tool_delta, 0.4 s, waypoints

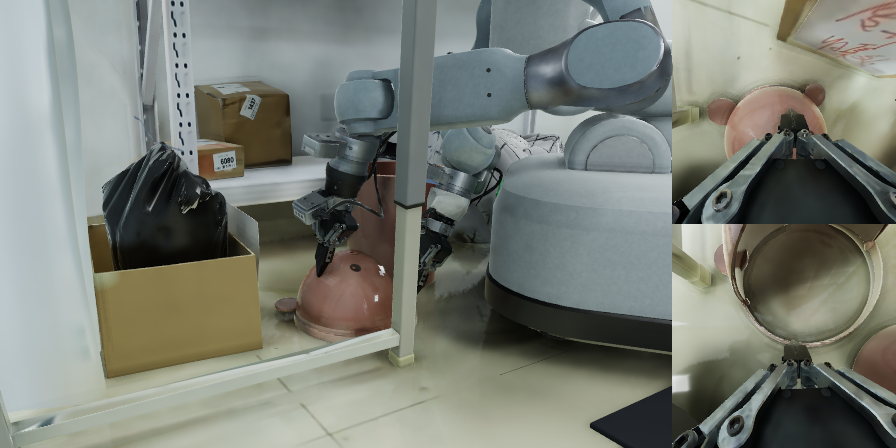R 143 382 970, -34 92 -18, -44 1 90, 0. L -28 311 900, -25 96 9, -63 -23 74, 0. Camera 415, 0 24 97, 100 0 0

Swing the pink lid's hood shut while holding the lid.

R495501502500499500500 L482505489498497510500
